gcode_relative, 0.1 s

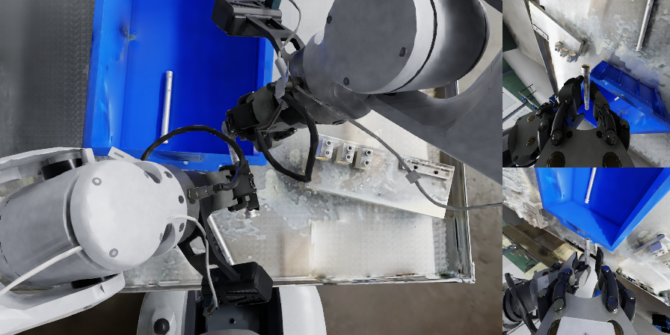R 387 -1 217, -12 48 -87, 22 -84 -50, 33. L 320 -2 200, 13 -48 -87, -22 84 -50, 10. Camera 304 8 694, 8 -5 -100, -1 -100 5

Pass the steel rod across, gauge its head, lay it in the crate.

T1 G91 G1 X-1.3 Y2.4 Z-4.4 A-0.1 B0.2 C0.1 S30.2
T2 G91 G1 X0.0 Y0.0 Z0.0 A0.0 B0.0 C0.0 S0.0
